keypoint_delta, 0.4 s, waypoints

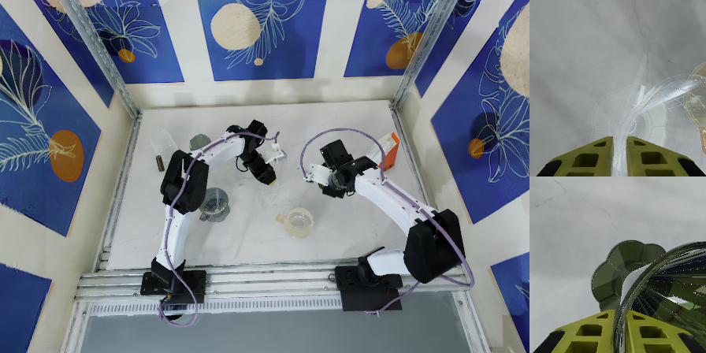R 197 844 471, -3 92 39, 32 -36 88, 5. L 1 897 517, 51 84 -20, 38 -42 -82, 6. Camera 971, -2 86 51, 100 3 0

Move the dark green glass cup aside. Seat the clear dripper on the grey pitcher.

R495500504493498503489502495 L481453498503507541501500528
